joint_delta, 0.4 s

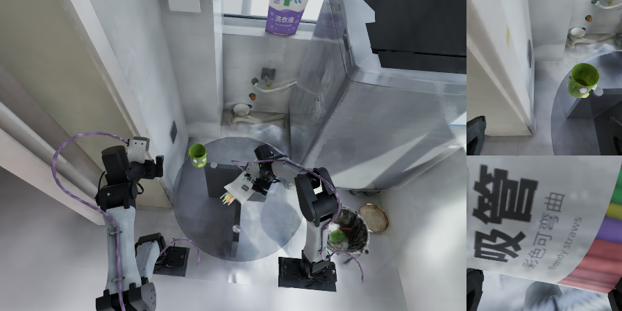R joints 27 116 72 -36 1 -42, 351 -103 25, 15 7 -99, 93 -35 12, 90. L joints 18 49 58 -45 16 11, 269 321 312, 82 -2 -57, -2 -100 1, 90. Camera -127 15 1026, 52 2 -86, 9 -100 3

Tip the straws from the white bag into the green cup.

R446416364516521613500
